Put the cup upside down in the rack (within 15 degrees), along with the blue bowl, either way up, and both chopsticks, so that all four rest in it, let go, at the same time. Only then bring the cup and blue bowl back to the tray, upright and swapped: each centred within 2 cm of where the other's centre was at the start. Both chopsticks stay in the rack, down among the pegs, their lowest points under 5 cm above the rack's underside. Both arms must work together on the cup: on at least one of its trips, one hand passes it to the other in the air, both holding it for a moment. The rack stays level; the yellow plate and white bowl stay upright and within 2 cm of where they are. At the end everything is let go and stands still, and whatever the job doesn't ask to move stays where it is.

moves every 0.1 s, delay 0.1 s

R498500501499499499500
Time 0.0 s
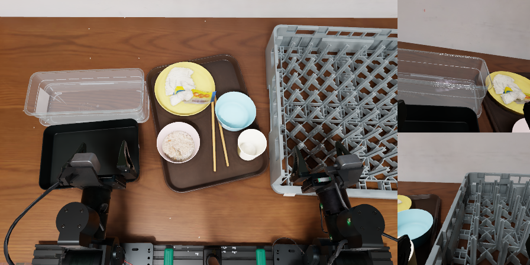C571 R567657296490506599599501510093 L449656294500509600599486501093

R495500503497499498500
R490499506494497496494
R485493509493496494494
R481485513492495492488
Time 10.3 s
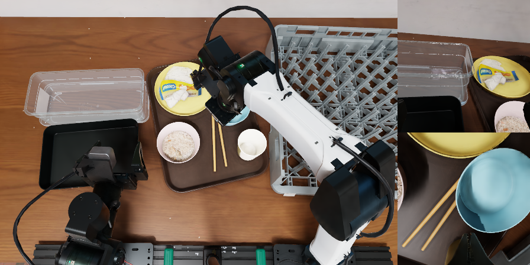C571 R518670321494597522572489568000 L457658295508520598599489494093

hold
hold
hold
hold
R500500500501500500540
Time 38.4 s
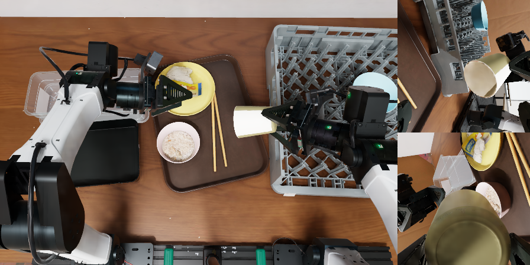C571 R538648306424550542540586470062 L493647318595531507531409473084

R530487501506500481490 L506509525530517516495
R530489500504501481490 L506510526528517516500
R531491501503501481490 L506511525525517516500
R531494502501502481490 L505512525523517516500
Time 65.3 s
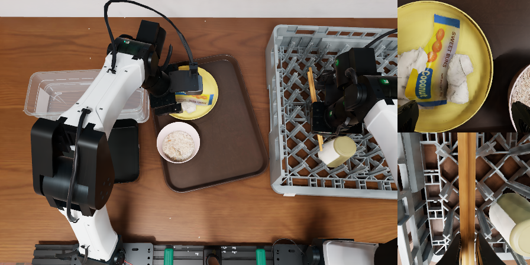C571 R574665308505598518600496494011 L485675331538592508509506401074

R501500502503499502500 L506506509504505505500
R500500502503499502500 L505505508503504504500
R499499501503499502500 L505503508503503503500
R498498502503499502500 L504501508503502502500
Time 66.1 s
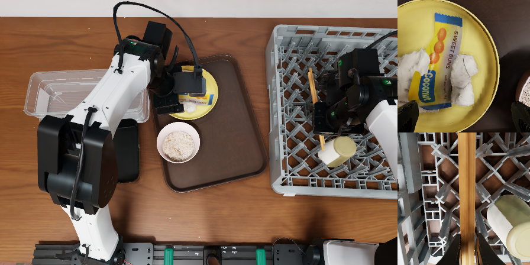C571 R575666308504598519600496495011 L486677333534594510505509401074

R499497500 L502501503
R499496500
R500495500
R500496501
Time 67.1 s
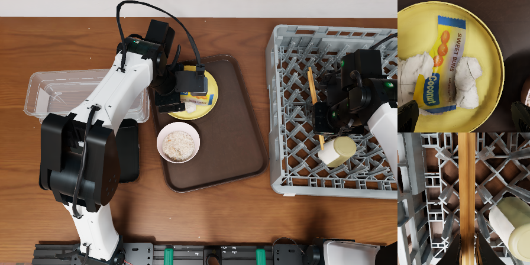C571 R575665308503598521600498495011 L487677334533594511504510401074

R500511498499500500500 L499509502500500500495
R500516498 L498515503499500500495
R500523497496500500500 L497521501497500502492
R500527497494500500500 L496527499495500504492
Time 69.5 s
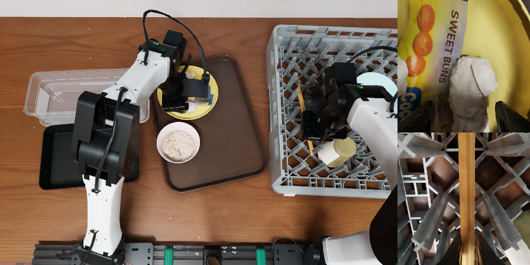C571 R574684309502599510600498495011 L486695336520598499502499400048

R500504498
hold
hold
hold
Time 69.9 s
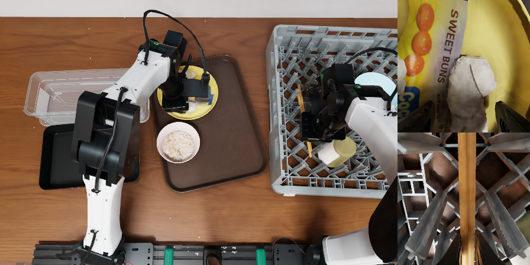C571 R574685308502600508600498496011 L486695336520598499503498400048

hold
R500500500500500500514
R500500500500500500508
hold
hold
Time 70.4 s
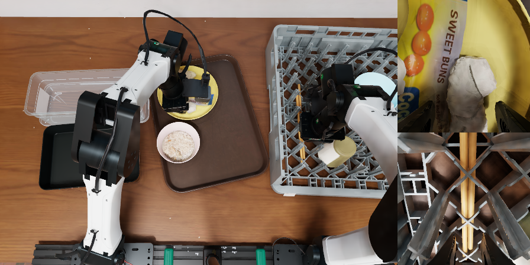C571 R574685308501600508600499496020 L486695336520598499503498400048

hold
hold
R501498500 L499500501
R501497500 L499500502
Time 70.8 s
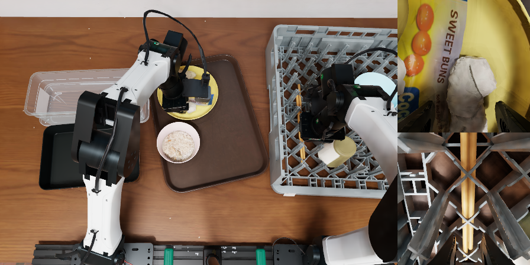C571 R574685308501600508600499496019 L486695336520598499503498400048

R501493501 L500500505500500499495
R501489503 L500498507501500499495
R501481505 L500497509502500499492
R502473509 L500496509502500499493
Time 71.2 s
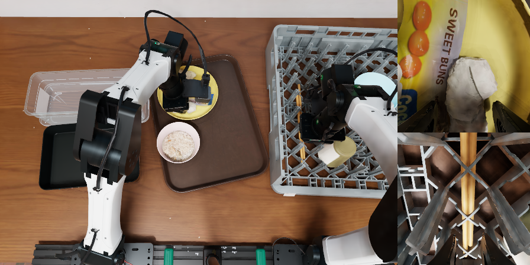C571 R574685307501600506600499496019 L486696336519598497503497400042

R503466513505501499500 L499497508502500499492
R504462513506502499500 L499497507501500499492
R507462511507505498504 L498497506501500499492
R509461509509507498500 L498497505501500499492
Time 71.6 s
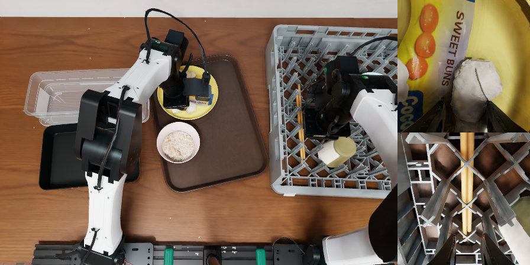C571 R574678307501600504600499495020 L487696337519598498503497400030

R513464505510511498514 L498496505501500499494
R515464504512513497512 L498494505
R518471501513516496517 L499492505
R520476498513517496512 L500491504501500499500
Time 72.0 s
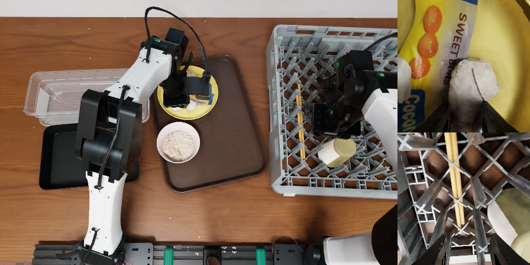C571 R578672307504600508599498486037 L487695338519598498503497400024

R521483493512519496517 L498490506501497499500
R521488492511520496512 L497491508501494499500
R521490491511520496517 L495493510501490499500
R522490491511520496512 L493496511500487500500
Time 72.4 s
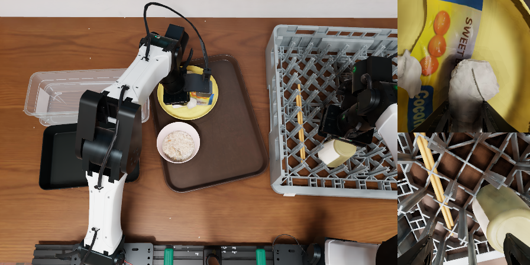C571 R583669305509598515596496471056 L487693339520598499504498400024

R521490491511519496517 L493498509500489500500
R520491492510519496512 L494500507500491500500
R518494493509517496514 L494500505500494500500
R516496494509515496509 L495500505500495500500
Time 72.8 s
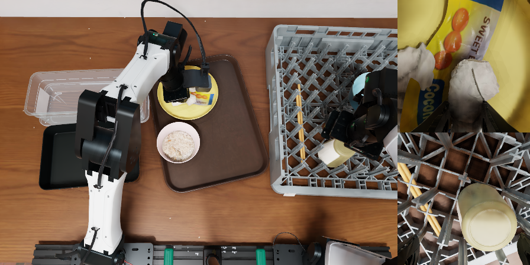C571 R589670302515597520588496453079 L487692340520598501512498401024

R513499495508512497505 L495500505500496500522
R511500496507510497500 L495499504501497500523
R508503499506507498500 L496498504501498500512
R506505500505505498500 L496496504
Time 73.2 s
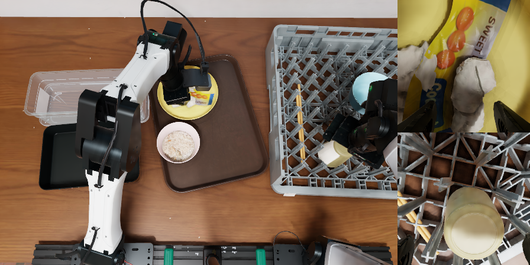C571 R593673300520595523582497442088 L486692341520598501515498401046

R504506500504503499500 L496492503
R504506501503503499500 L497487503
R503506502503502499500 L497480500504499498500
R503507502503502499500 L497473499507500495500
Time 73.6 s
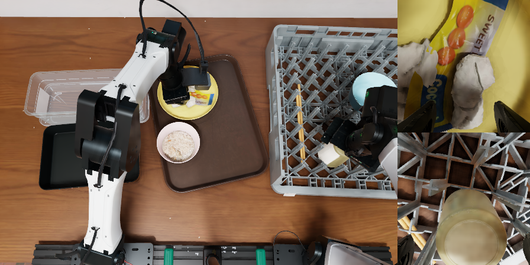C571 R593677300521595524580497441088 L486691341520598500515497401046

R503507502502502499500 L496466493509500493523
R503505502 L497459490510501492523
R503503502 L499460490510502491511
R503501502 L501471493507503493500
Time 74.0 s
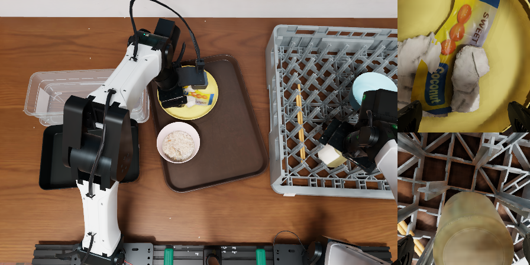C571 R593680300521594525580498440088 L484685339523597507516503401068

R503500502 L501478492505503494512
R503500502 L501481491505503494512
R503500502 L500479490506503494506
R503500502 L500476492507503494500
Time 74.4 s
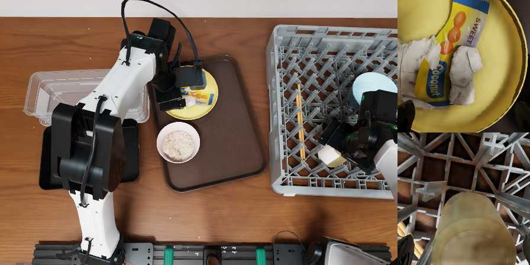C571 R593681301521594525580498440088 L484682337527596510515506401080

R503499502 L500477493507503494500
R503499502 L500479492506503494500
R503499502 L500480492505503494500
R503499502 L501482493505503495500
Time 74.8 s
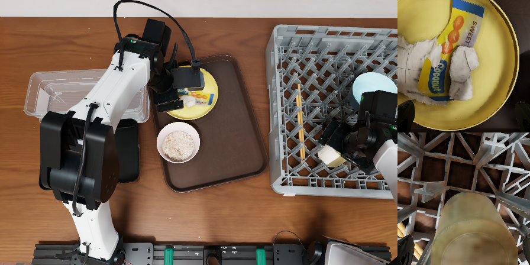C571 R593681301521594525580498440088 L484679336530594514515510402080

R503499501 L501484495505502495500
R502499501 L501486496504502496500
L501487496503502497500
L501487496503502497500
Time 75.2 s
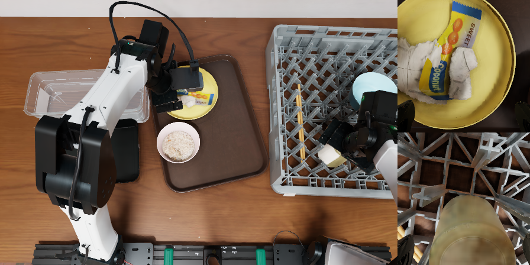C571 R594681301522594526579498439088 L484677335532593516514511402080

L501487497503502497500
L501489498503501497500
L501494499
L500499498
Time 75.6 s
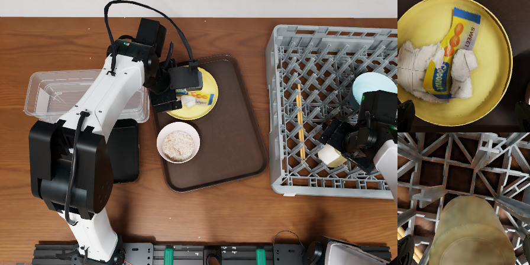C571 R594681301522594526579498439088 L484674335534592518513514402080

hold
hold
hold
hold
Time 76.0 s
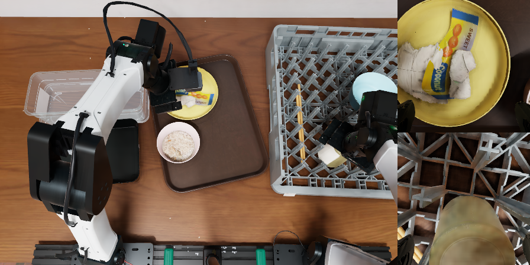C571 R594681301522594526579498439088 L484675334535592517513514402080

R500500500500500500460
R500499500500500500460
R500500500500500500460
R499500500500500500460
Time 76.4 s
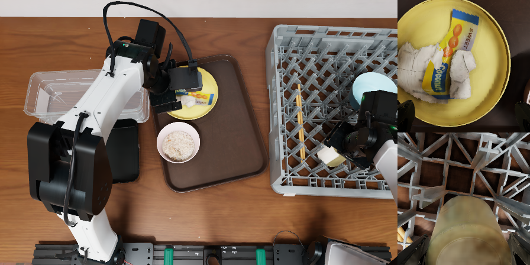C571 R594681301523594526579498439062 L484675334535592518513514402080

R499500500500500500460
R499500500500500500460
R500498501
R500495501
R500489502 L500499500498499499500
R501483504 L500498499497498498500
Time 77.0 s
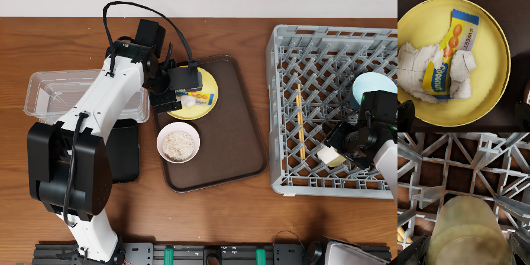C571 R594681301523594525579498439062 L484674335535592518513514402080

R501471507 L501495496495496495500
R503461512504500499490 L502493496493494492500
R503454512504500499490 L503489493490491488500
R502451511505500499490 L504485493488489485500
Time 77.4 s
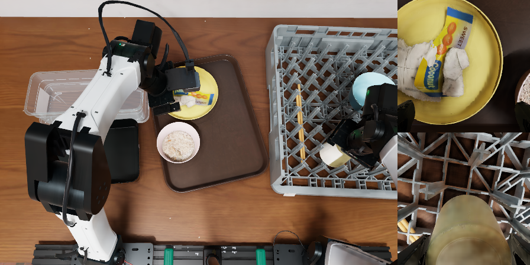C571 R594675300522595522579496439062 L483674332538591513517507402080

R501449510505499499490 L505481493487487482500
R500449509506499500490 L507479493486486481500
R493453509507498503490 L508477492486485480500
R487458509508497506490 L509476492486485480500
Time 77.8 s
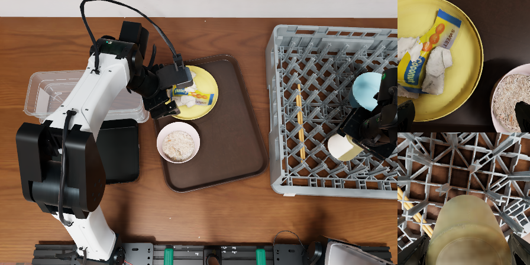C571 R594662302522595522579496439062 L483672328550586506529489405080

R476467508509496512490 L508476491485485479505
R468472508510494516490 L507479488483486479505
R458477507511493520490 L507483485482486479500
R452479507512492523490 L507484484481486479500
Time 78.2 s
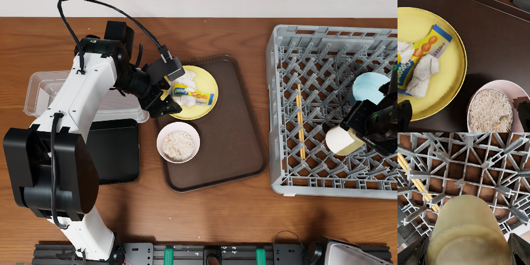C571 R590656303512596526580506441062 L483666325565576504540470413084

R447480507513491525490 L507482485481486479500
R444483506512490527490 L507481486482486479500
R443487504512489528490 L506481486481486479500
R442489502510489528490 L506481486481486479500
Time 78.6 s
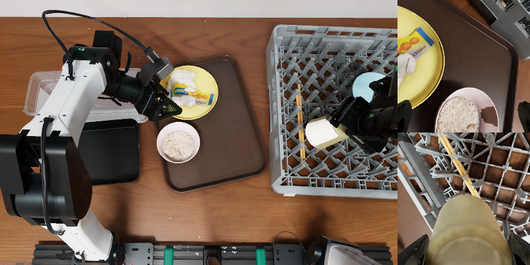C571 R577652305489593536580530448062 L484662320578563502544449426084

R442488501510489528490 L505481488482486479500
R442486501510489528490 L505481488481486479500
R442486499510489529490 L505480488481486479505
R442485497509489529490 L504480487480486479505
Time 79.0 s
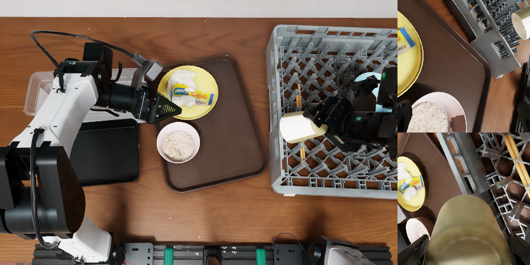C571 R564652307468585542575550457062 L485658317587549506542433439084

R442485496508488529490 L504480486478487479500
R443484495507488529490 L503481486477487478500
R444484493507488529490 L503482486476487478500
R444484491506488529490 L502482484473487478500
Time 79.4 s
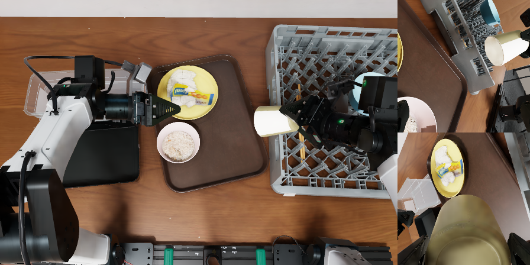C571 R548650309442566548561574472062 L485652313594531515535418454089

R445484489504488529490 L502483483469488477500
R447486488502488529490 L502486482466489477500
R449487486501487529490 L501490481461489477500
R451489485499487527490 L500495483458490478500
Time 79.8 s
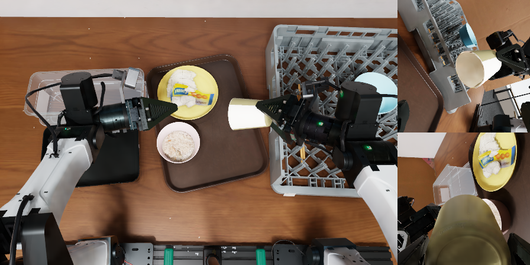C571 R532647311423541549541590489062 L486645310596512526522411460089

R465494484495489520490 L500501489460493483500
R470501486491490516490 L499505495464494486505
R473501490494492515490 L499503499473494489500
R472500491496492514490 L499502501480493491500
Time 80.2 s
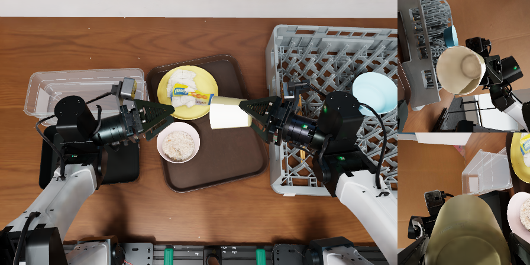C571 R522644310413521544522597497062 L486641305596503529508402484092

R479504490493493510490 L498503503483494493500
R482504492493493508490 L498504505486494495500
R484501493497494507490 L499503506490495496500
R484501493498494506490 L499502506493495497500
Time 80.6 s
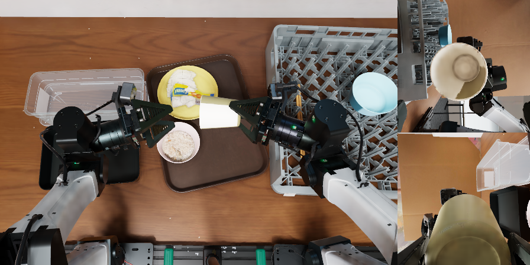C571 R517643309410512541512599497062 L486641304595501531502400495093

R485503493497494505490 L499503506493495497500
R487502494498495504490 L499504506494495498500
R488502494498495504490 L499504506495496498500
R488502494499495504490 L499503506496496499500
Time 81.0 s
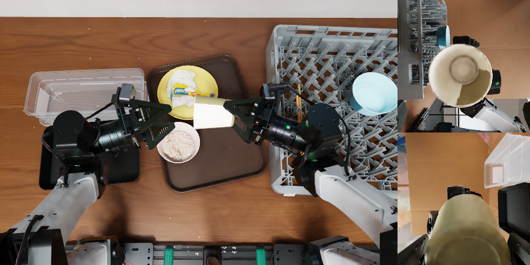C571 R513643309408506538505600498062 L486640303594499533500400499093

R490502495498496503490 L500504505497497499500
R492503495498497501490 L500504504497498500500
R494502495499497501490 L500503503
R495501495 L500503502
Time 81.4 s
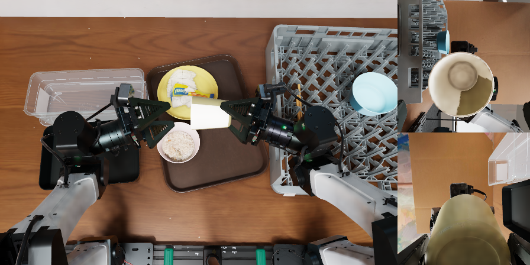C571 R511643309407503537502600497062 L486640305593499536499400501093

R495502495
R495502495
R496501496
R498500497
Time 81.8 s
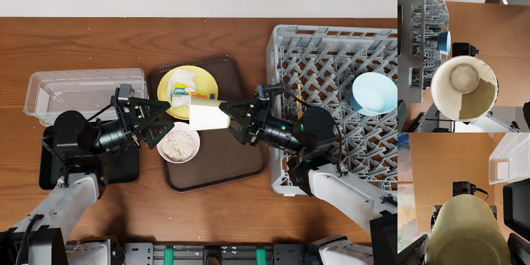C571 R511643308407503536502600497062 L486641305593500537499400503093

R499500498
hold
hold
hold
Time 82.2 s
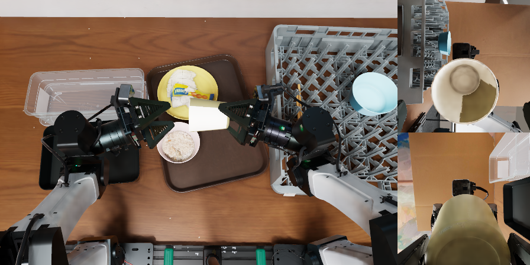C571 R510643308406503535502600497062 L485641305593500537499400503093

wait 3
L503498500
L505498501
L512498501
L517498501
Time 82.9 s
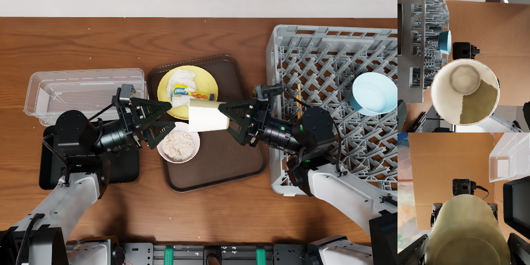C571 R510643308406503534502600497062 L487641305593500536499400503093

L522499502
L522499503
L517498504
L514497505501498499500
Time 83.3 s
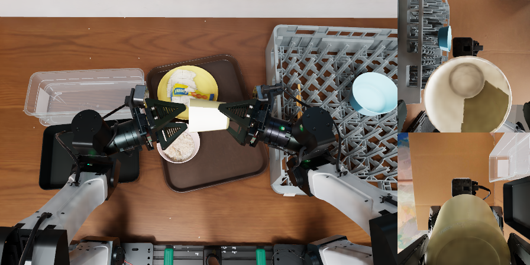C571 R510643308406503534502600497062 L494642304594501534500400503093

L512496505
L512497504
L510497503
L509497502
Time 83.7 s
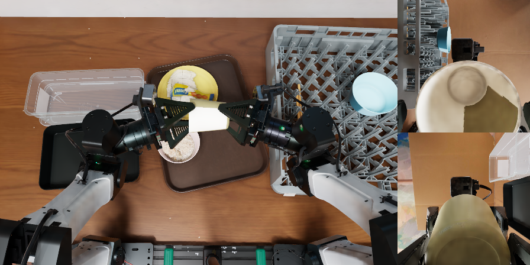C571 R510643308406503534502600497062 L498642305594501535500400502093

L509497502
L509496502
L507496502
L505496502
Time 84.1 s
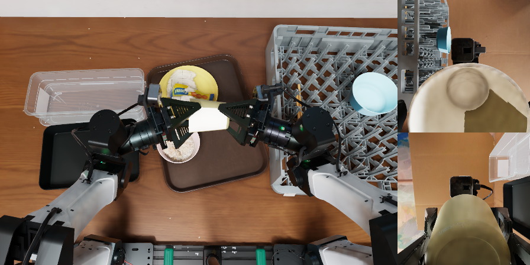C571 R510643308406503534502600497062 L501642305594501535500400502093

L503497502
L502497501
L501497500500499499460
L501496500500500499460
